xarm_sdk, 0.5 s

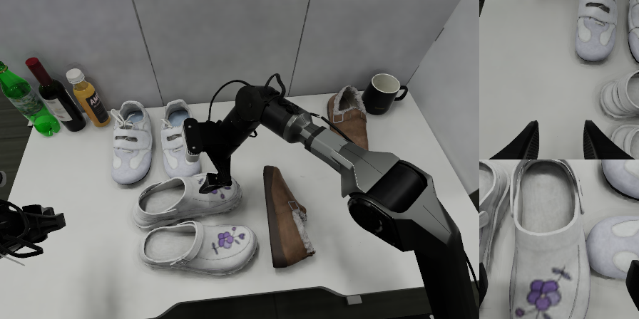R 367 100 149, -8 56 -82, 98 17 2, 101. L 234 358 254, 59 7 -80, 11 -99 0, 32. Camera 26 43 712, 53 -5 -84, -9 -100 0
right.set_servo_cartesian([366.7, 99.7, 149.3, 178.6, -34.6, 100.9])
right.set_gripper_position(847)
left.set_servo_cartesian([234.0, 357.5, 253.7, -179.8, -36.7, 6.2])
left.set_gripper_position(266)

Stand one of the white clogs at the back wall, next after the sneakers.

right.set_servo_cartesian([361.6, 105.2, 150.2, 179.1, -35.3, 101.3])
right.set_gripper_position(846)
left.set_servo_cartesian([228.1, 355.5, 250.2, -180.5, -37.4, 6.8])
left.set_gripper_position(267)
